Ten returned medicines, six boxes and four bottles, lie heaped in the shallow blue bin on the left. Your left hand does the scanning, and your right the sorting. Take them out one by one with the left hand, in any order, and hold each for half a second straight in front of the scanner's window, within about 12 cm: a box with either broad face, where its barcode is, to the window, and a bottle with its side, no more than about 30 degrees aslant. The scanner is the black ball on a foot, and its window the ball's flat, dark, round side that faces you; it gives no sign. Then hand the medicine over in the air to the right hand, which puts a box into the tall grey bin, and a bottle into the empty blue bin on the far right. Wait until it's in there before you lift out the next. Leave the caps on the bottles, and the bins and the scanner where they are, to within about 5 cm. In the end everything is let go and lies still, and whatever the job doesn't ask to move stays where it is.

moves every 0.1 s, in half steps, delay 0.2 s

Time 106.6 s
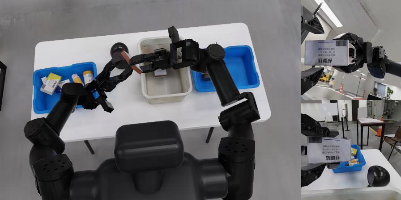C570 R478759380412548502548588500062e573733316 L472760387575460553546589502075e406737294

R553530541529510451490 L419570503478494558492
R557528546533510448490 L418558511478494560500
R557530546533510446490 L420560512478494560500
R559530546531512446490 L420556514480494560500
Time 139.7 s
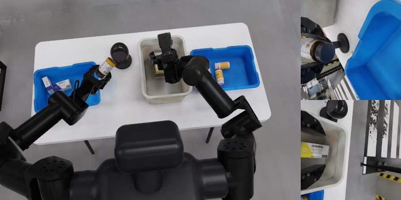C570 R508775407486568572597496523069e576739308 L442796395527555579420468550052e382724281

R484478470516452484500 L546518502524528513490
R482476467516452484500 L530516500517520510490
R484478468516452484500 L516508500509510505490
R480476467516452486500 L506504501
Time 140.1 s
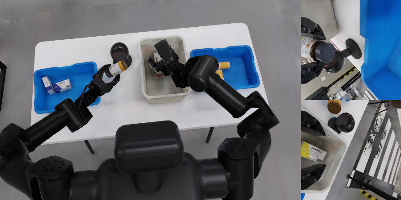C570 R504770401468562572583482553069e589732308 L453798396541542581438448558052e385728282

R484478468516454486500
R482480467516454486500 L504498501
R484482468516452484500 L504498499
R484482468516452484500 L504498499
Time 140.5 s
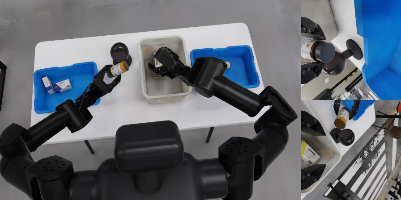C570 R500766395450558565559467574069e599723308 L453799396542541581440445558052e386729282

R484480468516454484500 L504498499
R484480468514454486500
R484480468514452486500 L506480487488502496490
R490482472516454484500 L507462475477502491490
